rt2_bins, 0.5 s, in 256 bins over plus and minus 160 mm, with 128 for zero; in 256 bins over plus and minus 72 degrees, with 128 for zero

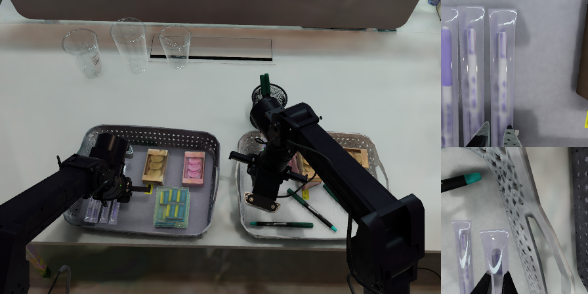R 368 -78 78, -9 21 -97, 24 95 19, 8. L 362 255 19, 27 9 -96, -1 -100 -10, 15. Camera 16 5 870, 49 0 -87, 3 -100 1

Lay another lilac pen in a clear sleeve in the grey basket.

0 126 128 134 128 128 128 249 128 128 128 128 128 128 213
